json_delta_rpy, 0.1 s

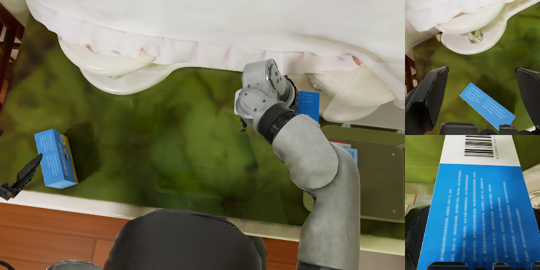R 343 -141 79, 2 -51 -86, 100 5 0, 72. L 168 309 209, 84 -23 -49, -38 -90 -22, 64. Camera 121 7 702, 23 4 -97, 17 -99 0

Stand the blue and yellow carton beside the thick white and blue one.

{"right": {"position": {"x": 0.2, "y": 2.5, "z": 7.7}, "grip": 0.89}, "left": {"position": {"x": 0.2, "y": 2.2, "z": -9.1}, "rotation": {"roll": 9.0, "pitch": 2.1, "yaw": -4.3}, "grip": 0.78}}
